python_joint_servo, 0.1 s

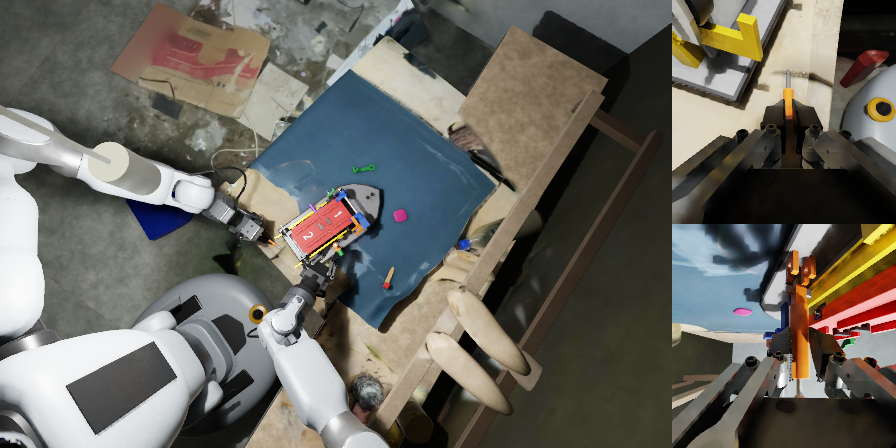R joints 14 65 -99 105 -85 -22 -56, 503 13 84, 77 31 -56, -37 93 1, 18. L joints 16 -24 65 -100 -38 1 18, 352 153 -11, 22 -65 -73, -95 -32 -1, 9. Camera 463 -40 1087, 8 11 -99, 81 -59 0
right.servo_j([0.249, 1.127, -1.731, 1.833, -1.491, -0.380, -0.984])
right.gripper.move(0.018)
left.servo_j([0.287, -0.417, 1.132, -1.745, -0.658, 0.018, 0.316])
left.gripper.move(0.009)

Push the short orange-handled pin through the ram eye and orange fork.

right.gripper.move(0.000)
left.servo_j([0.252, -0.328, 1.116, -1.856, -0.660, 0.041, 0.330])
left.gripper.move(0.000)
